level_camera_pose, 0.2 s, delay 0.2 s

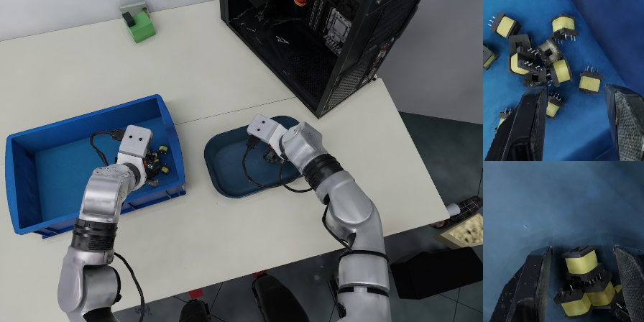R 72 740 317, -28 93 25, 51 -8 85, 35. L -199 684 261, 14 84 53, 97 -1 -25, 33. Camera 761, 0 93 37, 100 0 0
R518685329472593525551492585035 L450671315514584553597499475033

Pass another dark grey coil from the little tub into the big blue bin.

R519685329474593525551491586035
